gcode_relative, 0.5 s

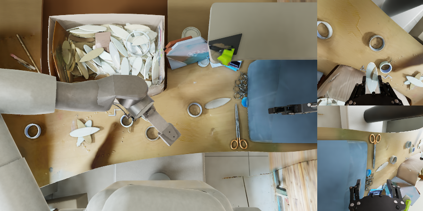R 285 -387 126, 1 58 -81, -4 81 58, 68. L 289 55 106, 0 0 -100, -71 71 0, 29. Camera 152 1 988, 17 0 -98, 0 -100 0

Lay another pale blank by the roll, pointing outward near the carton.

T1 G91 G1 X0.0 Y0.0 Z0.0 A0.0 B0.0 C0.0 S70.0
T2 G91 G1 X9.6 Y-23.6 Z-14.2 A-0.1 B-0.2 C5.9 S16.4
